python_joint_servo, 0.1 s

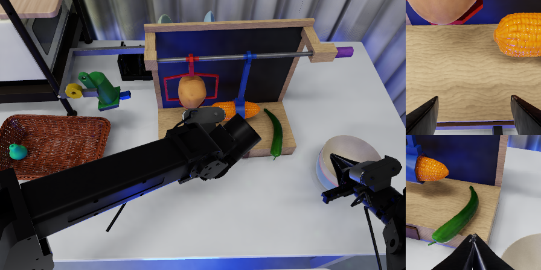R joints -25 39 26 -13 -41 -19, 270 -305 184, 89 31 -35, 33 -94 0, 0. L joints -57 112 95 -43 -41 -49, 350 -31 156, 74 4 -67, 6 -100 1, 57. Camera -4 -4 699, 55 -4 -84, -3 -100 3
right.servo_j([-0.442, 0.677, 0.449, -0.231, -0.724, -0.323])
right.gripper.move(0.000)
left.servo_j([-0.992, 1.963, 1.664, -0.757, -0.718, -0.861])
left.gripper.move(0.057)

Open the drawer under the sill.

left.servo_j([-1.003, 2.035, 1.669, -0.773, -0.646, -0.913])
left.gripper.move(0.048)
